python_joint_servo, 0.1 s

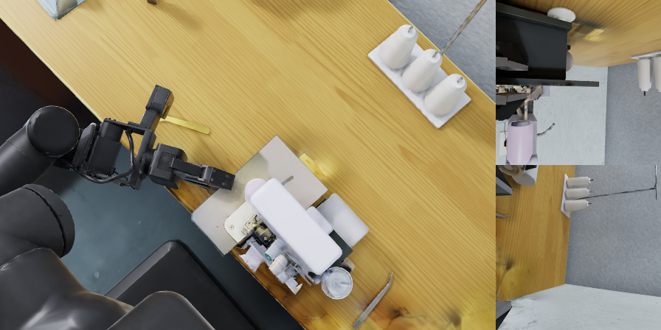R joints 69 -9 -7 -149 -8 2 4, 252 -226 169, 95 15 -28, 16 -99 2, 107. L joints 34 25 20 -109 96 64 -28, 259 179 102, 53 -85 1, 1 1 100, 27. Camera 165 18 1053, 15 16 -98, 74 -67 0
right.servo_j([1.200, -0.154, -0.115, -2.607, -0.132, 0.038, 0.078])
right.gripper.move(0.107)
left.servo_j([0.588, 0.430, 0.355, -1.903, 1.682, 1.122, -0.483])
left.gripper.move(0.027)

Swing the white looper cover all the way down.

left.servo_j([0.598, 0.437, 0.367, -1.902, 1.676, 1.125, -0.501])
left.gripper.move(0.028)
